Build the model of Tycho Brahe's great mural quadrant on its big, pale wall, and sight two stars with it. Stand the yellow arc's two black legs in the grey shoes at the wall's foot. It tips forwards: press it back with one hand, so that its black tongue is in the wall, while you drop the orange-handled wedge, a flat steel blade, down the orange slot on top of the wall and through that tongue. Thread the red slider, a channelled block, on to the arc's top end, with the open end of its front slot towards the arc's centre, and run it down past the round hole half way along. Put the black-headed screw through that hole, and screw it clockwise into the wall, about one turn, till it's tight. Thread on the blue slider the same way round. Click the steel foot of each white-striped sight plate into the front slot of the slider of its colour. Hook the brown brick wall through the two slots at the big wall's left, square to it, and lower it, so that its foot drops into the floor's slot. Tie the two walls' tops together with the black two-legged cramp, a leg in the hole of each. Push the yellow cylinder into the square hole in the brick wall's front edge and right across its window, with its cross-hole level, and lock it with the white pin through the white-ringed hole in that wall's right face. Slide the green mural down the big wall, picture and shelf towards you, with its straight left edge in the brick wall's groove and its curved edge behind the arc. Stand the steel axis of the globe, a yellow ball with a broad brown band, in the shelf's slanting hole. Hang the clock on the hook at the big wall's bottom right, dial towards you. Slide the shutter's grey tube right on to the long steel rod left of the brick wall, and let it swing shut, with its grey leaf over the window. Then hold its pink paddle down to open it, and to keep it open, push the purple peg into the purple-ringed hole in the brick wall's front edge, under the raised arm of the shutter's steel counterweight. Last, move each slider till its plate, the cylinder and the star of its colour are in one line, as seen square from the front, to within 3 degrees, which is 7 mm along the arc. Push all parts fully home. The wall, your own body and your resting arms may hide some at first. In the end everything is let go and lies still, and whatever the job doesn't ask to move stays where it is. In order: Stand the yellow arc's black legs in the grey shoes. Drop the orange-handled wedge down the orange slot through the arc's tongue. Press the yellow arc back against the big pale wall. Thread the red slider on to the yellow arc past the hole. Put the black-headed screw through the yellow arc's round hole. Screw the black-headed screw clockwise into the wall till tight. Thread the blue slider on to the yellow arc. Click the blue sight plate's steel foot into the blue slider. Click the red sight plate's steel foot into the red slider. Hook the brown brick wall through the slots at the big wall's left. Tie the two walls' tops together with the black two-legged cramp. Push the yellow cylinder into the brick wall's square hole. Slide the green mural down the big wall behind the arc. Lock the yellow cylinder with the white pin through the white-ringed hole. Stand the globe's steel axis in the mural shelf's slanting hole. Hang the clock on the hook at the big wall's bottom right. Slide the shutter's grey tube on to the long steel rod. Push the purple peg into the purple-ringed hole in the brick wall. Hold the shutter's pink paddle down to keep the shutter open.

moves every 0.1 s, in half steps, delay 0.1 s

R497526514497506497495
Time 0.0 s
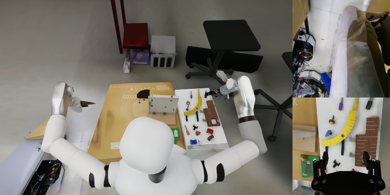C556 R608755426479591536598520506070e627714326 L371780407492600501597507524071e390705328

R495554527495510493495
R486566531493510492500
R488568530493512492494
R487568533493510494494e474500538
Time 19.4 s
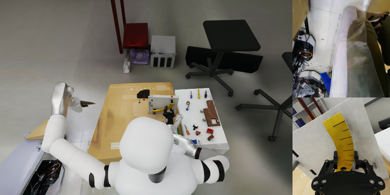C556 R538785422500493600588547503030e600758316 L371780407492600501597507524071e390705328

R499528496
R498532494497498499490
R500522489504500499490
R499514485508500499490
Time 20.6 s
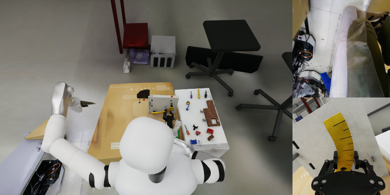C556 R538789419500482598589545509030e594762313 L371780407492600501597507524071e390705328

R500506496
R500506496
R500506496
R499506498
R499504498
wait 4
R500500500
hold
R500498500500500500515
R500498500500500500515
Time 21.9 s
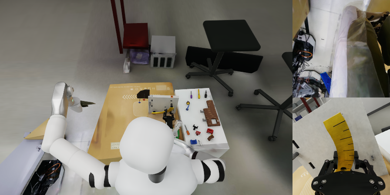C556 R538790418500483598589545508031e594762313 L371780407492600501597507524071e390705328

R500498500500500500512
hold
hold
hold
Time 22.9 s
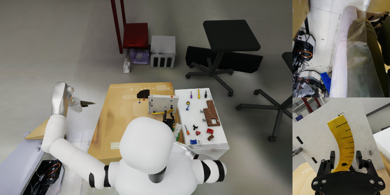C556 R538791412499483599589545508043e597762308 L371780407492600501597507524071e390705328

R509502479487496494500
R515502482483494494500
R515504482478492491500
R518504485474492488500
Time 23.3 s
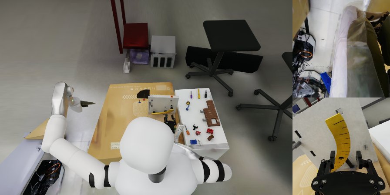C556 R540792408495497600591541506043e604759305 L371780407492600501597507524071e390705328

R520502486472490487500
R519500489474490488500
R519494493479492489500
R515496494479492491500
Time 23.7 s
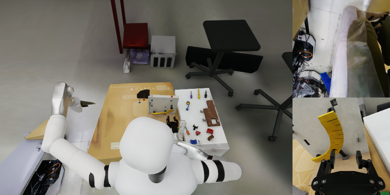C556 R544793405489517598594534504043e614751305 L371780407492600501597507524071e390705328

R515496494478492491500
R517496494477492489500
R517494494479492489500
R519496493476492488500
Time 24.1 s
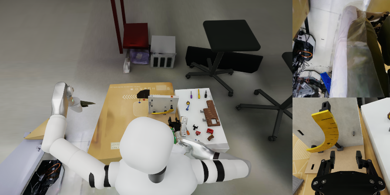C556 R547794403486535592596528504043e621742307 L371780407492600501597507524071e390705328

R521498492472490487500
R522496492469488486500
R527494492469490486500
R526494490472490487500
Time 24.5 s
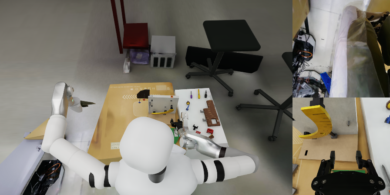C556 R551795400483558580598520506043e626732310 L371780407492600501597507524071e390705328

R526494490474490486500
R526496490474490486500
R525494493476492488500
R524496491479492489500
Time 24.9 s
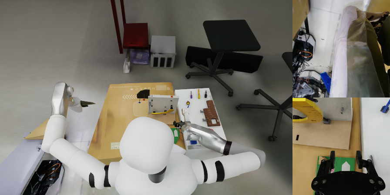C556 R556796396484575564599513509043e629724312 L371780407492600501597507524071e390705328

R524496489479492489500
R526498488481494490500
R524498491484494491500
R525502486484494491500
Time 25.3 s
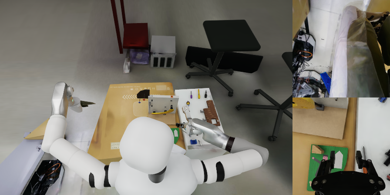C556 R560797392486585551599508513043e630720314 L371780407492600501597507524071e390705328

R526500488485496493500
R525502486486496492495
R526502488489496493495
R528504479487496494492
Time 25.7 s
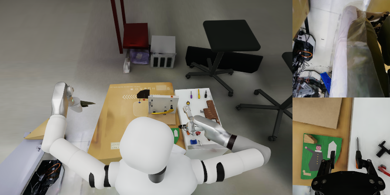C556 R564797388489591541599505516039e631717314 L371780407492600501597507524071e390705328

R533506475486496492495
R527504481489498493500
R523504487492498496494
R521504488494498496495
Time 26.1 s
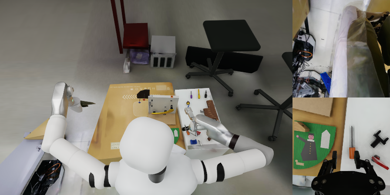C556 R569799384491594533598503519033e632714312 L371780407492600501597507524071e390705328

R520504486494498496500
R514500491495498498500
R512500493495498498500
R511500496
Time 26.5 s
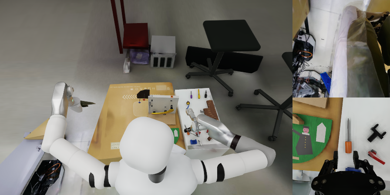C556 R572799381493596528598502520031e633713311 L371780407492600501597507524071e390705328

R511502496497500497500
R511502494
R509502495497498499500
R506500498
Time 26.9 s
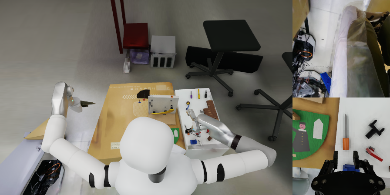C556 R574800379494596526598501521031e633713311 L371780407492600501597507524071e390705328

R504500500
R503498503
hold
hold
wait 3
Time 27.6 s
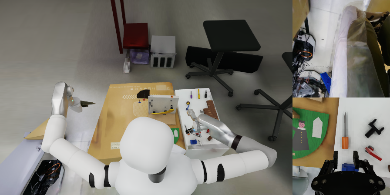C556 R574800379494597525598501521031e634712309 L371780407492600501597507524071e390705328

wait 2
R501502497514500503500
R500504496530500506500
R503510480530500506500
R505512479530500506500
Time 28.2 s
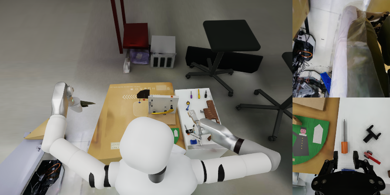C556 R574800380490590543598500521031e635709304 L371780407492600501597507524071e390705328

R504510482531500508500
R503512480531500508500
R503512480530500506500
R502512478530500506500
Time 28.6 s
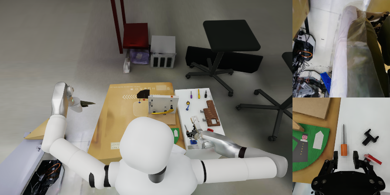C556 R575800379486575564598500521031e636705298 L371780407492600501597507524071e390705328

R501512480531500508505
R504514482531500508505
R501514485514500503500
R495512487
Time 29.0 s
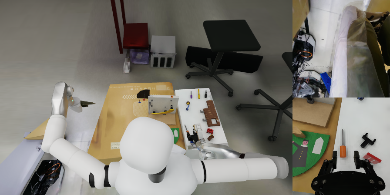C556 R576802376483561578598500521034e636706297 L371780407492600501597507524071e390705328

R495500498
R496500500
hold
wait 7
R495514510
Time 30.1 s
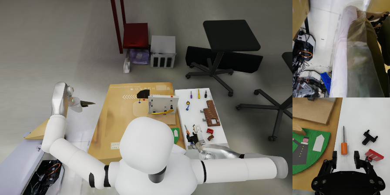C556 R575802376483561577598500521035e636707298 L371780407492600501597507524071e390705328

R494526519
R494524517
R495518515
R497516514
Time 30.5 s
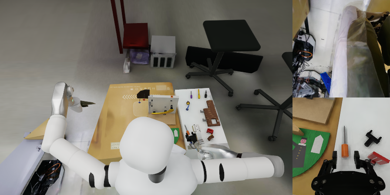C556 R574807379483561577598500521035e635711300 L371780407492600501597507524071e390705328

R497514514
R496510512
R497506510
R499506509
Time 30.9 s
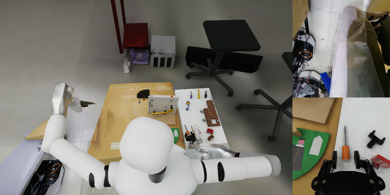C556 R574809381483561577598500521035e635714302 L371780407492600501597507524071e390705328

R500508511
R498508511
R497506510
R498502507
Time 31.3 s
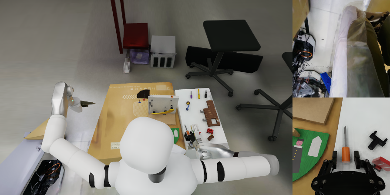C556 R573811382483561577598500521035e634716302 L371780407492600501597507524071e390705328

R501498504
R501498504502500499465
R501498504502500499465
R501498502500500500477
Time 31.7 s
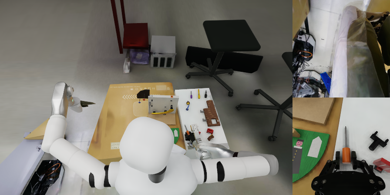C556 R573811382483561577598500521015e634716303 L371780407492600501597507524071e390705328

R501498502500500500485
R501498502500500500485
R501498502500500500485
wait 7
R498482505503498501490
R494462513507496502490
R491448521508494499490
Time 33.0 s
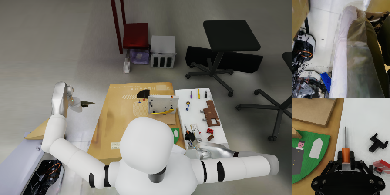C556 R572808384481559578597501523015e635714302 L371780407492600501597507524071e390705328

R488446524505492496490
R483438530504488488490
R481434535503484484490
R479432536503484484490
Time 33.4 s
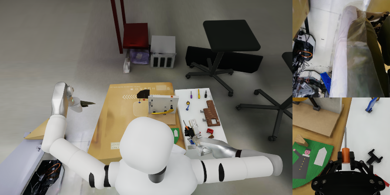C556 R569797388479560577595493532002e635710301 L371780407492600501597507524071e390705328

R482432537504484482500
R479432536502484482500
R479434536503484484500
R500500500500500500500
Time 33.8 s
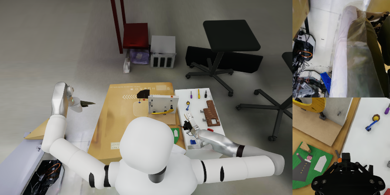C556 R565784395477563574588481543000e636708301 L371780407492600501597507524071e390705328

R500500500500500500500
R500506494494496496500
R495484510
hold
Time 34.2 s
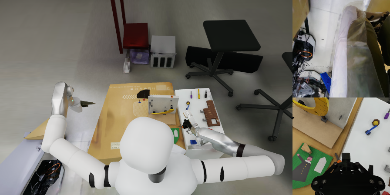C556 R565785394477563574588482543000e636707301 L371780407492600501597507524071e390705328

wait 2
R509522495501488502514
R518542485500474506512
R535558478495474504522
R534550483497480503513
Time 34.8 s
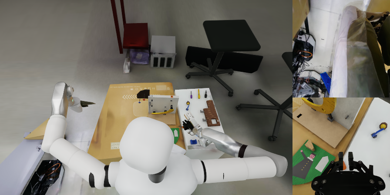C556 R566790392463562569581485557015e636705299 L371780407492600501597507524071e390705328

R523540487499484503508
R515528490498490501500
R512522491498492501513
R507522491498490501513
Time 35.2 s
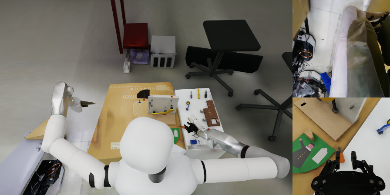C556 R569795391455561566576487564027e636705298 L371780407492600501597507524071e390705328

R510524492496492501508
R505518492499492503500
R505518492499492503500
R505518492498494501500
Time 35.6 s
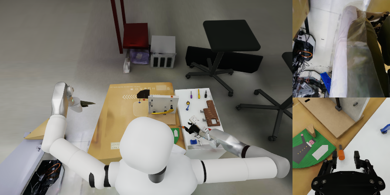C556 R570798390450560562572488569035e636705299 L371780407492600501597507524071e390705328

R504518494498494501500
R503518490498494501500
R504514492
R500508494
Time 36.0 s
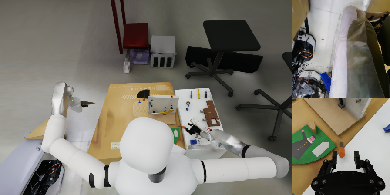C556 R571800390448560561570489571035e636706299 L371780407492600501597507524071e390705328

R499506496
R499506496
R499506496
R498504494
R499504496
R499504496
R499504496
R499504496
R499504496
R499504496
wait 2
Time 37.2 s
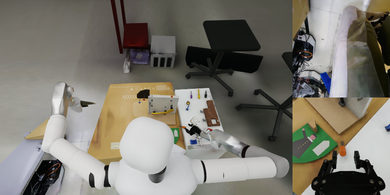C556 R571800389448561560569489571035e636707300 L371780407492600501597507524071e390705328

hold
R492514507
R486526514499500503500
R483524513
R486520509
R490516508
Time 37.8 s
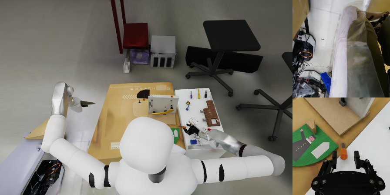C556 R569805391447560560570490571035e635710302 L371780407492600501597507524071e390705328

R492516507
R494512507
R495510504
R495508504
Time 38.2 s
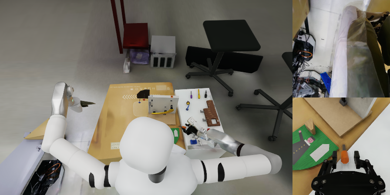C556 R567807393447560560570490571035e634713304 L371780407492600501597507524071e390705328

R495510504
R495510504
R495510504
R497506503
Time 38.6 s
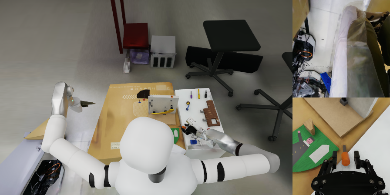C556 R566809394447560560570490571035e634714305 L371780407492600501597507524071e390705328

hold
R502500499498500501465
R502500499498500501465
R503500501500500500477
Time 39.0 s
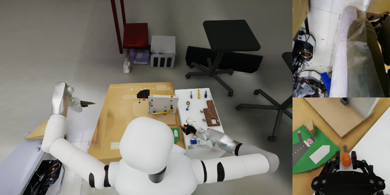C556 R566809393447560559569491572016e634715306 L371780407492600501597507524071e390705328

R503498503500500500485
R503500501500500500485
R503500501500500500485
hold
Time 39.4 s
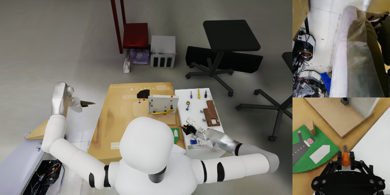C556 R566809393446560559569491572016e634714305 L371780407492600501597507524071e390705328

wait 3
R502474506499498498490
R502448510499494498490
R494420524499488492490
R486410531496482484490
R477400536496478482490
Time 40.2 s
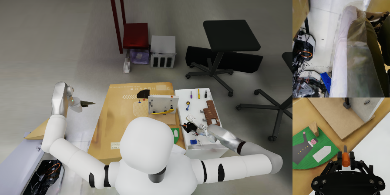C556 R564798395446567551562491578016e635711305 L371780407492600501597507524071e390705328

R475404537495478481490
R474404538496478482490
R469404537496476482490
R472404538495478481490
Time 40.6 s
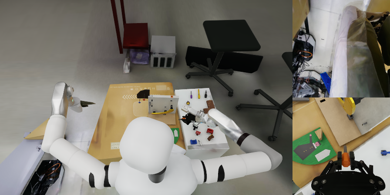C556 R561782400449578536546489588016e633710311 L371780407492600501597507524071e390705328

R467402538496478482490
R463398539493474481490
R462392542492472478490
R459392550492474479490
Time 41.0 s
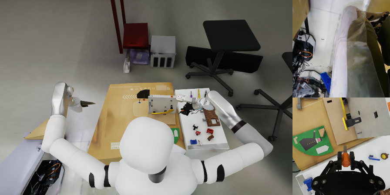C556 R556764406458588521528491596016e627709326 L371780407492600501597507524071e390705328

R456400548492474479490
R456418548493478481490
R456432548491482482490e426412581
R461450549491488482490e422390565
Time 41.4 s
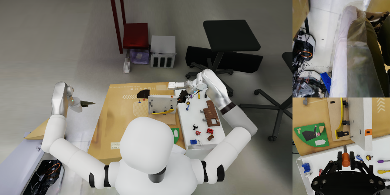C556 R549748415468595507511496599016e613701344 L371780407492600501597507524071e390705328

R471458554496492482490
R481476535498494490490
R483488530496496491490e445456525
R483492530495498491490e436454524
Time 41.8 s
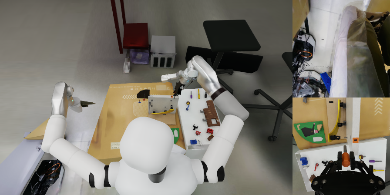C556 R545743423476597502507499600016e600687354 L371780407492600501597507524071e390705328

R480488531496498491490
R484492525497498493490
R488494519
R494500513
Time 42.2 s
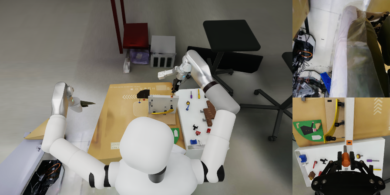C556 R542742428481598500506501600016e590681357 L371780407492600501597507524071e390705328

R496506508
R498510507499500498490e479480501
R498514505e477476500
R501506508
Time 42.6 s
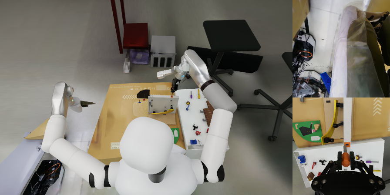C556 R541744429482598499506502600016e586680358 L371780407492600501597507524071e390705328

R498506507
R497504503
R500506500e489486498
Re490484497
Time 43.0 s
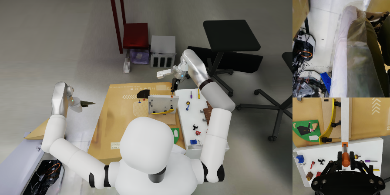C556 R541745430481598499506502600015e584678358 L371780407492600501597507524071e390705328

R503496501
R498496501
R497496499
R497496499
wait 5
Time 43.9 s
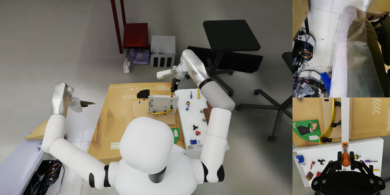C556 R541745430482598500506501600015e583677358 L371780407492600501597507524071e390705328

hold
L507502502502502499500e499500498
L533512507502508495500e499502496
L566524510505518490500e495506493
L602536509507526485500e493508488
L632544500508530480500e492508484
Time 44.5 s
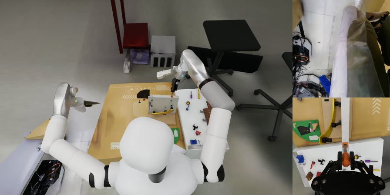C556 R541745430482598500506501600015e583676358 L383783409499600506599500514071e389706326

L658548483507534474500e490510480
L681546464505536468500e490510478
L696542442504534464500e490510478
L703532420500532461500e489510476
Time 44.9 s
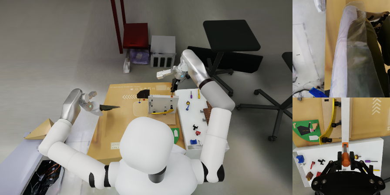C556 R541745430482598500506501600015e583676358 L419791404522597509597479490071e387707322

L701520397497530458500e489510476
L689506384493526458500e489508476
L671494376492520460500e491506476
L646484383491516465500e492504478
